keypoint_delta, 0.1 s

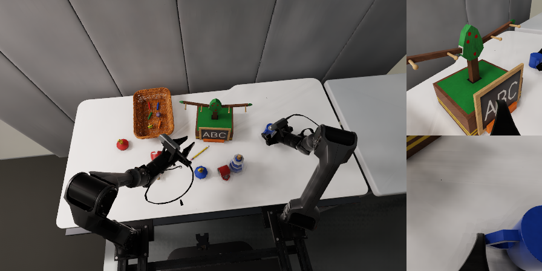R 307 958 524, -41 64 65, 84 0 54, 66. L -66 789 389, 65 22 73, 73 6 -68, 32. Camera 982, -1 88 47, 100 1 0

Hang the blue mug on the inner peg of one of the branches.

R498486499510498508488499493 L500500500497499503503500497
